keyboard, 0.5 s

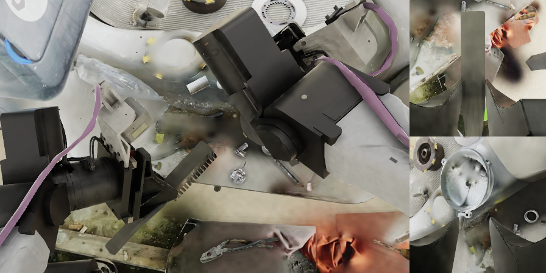R 51 504 327, 20 60 77, 62 53 -58, 37. L -93 593 203, 76 51 39, 61 -37 -70, 27. Camera 685, -5 90 43, 100 6 0

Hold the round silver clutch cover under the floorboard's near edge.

R> a8 f27 w16 k10 e6 l8 x1 L> a25 f18 w6 i3 e4 j15 x27
